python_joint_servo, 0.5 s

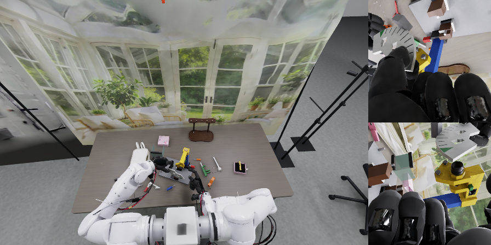R joints -53 -42 -20 -110 38 -42 -67, 338 -43 185, 44 74 51, -80 6 60, 73, tips -46 -106 209, -32 -196 207, -10 -118 108, 4 -116 106, 15 -113 97. L joints 80 -41 -68 -126 25 1 -43, 360 65 252, -35 -59 -73, 92 -36 -15, 2, tips -3 151 192, 1 147 175, -8 128 111, 4 125 96, 20 119 86. Camera -103 -8 1268, 65 -3 -76, -5 -100 -1
right.servo_j([-0.922, -0.733, -0.342, -1.925, 0.660, -0.736, -1.164])
right.gripper.move(0.073)
right.move_thumb(-0.046, -0.106, 0.209)
right.move_index(-0.032, -0.196, 0.207)
right.move_middle(-0.010, -0.118, 0.108)
right.move_ring(0.004, -0.116, 0.106)
right.move_little(0.015, -0.113, 0.097)
left.servo_j([1.399, -0.707, -1.185, -2.195, 0.436, 0.022, -0.751])
left.gripper.move(0.002)
left.move_thumb(-0.003, 0.151, 0.192)
left.move_index(0.001, 0.147, 0.175)
left.move_middle(-0.008, 0.128, 0.111)
left.move_ring(0.004, 0.125, 0.096)
left.move_little(0.020, 0.119, 0.086)

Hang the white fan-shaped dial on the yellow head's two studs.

right.servo_j([-0.956, -0.729, -0.301, -1.924, 0.658, -0.722, -1.145])
right.gripper.move(0.075)
right.move_ring(0.004, -0.116, 0.107)
right.move_little(0.015, -0.113, 0.096)
left.servo_j([1.284, -0.750, -1.040, -2.198, 0.721, 0.033, -0.757])
left.gripper.move(0.000)
left.move_index(0.001, 0.148, 0.175)
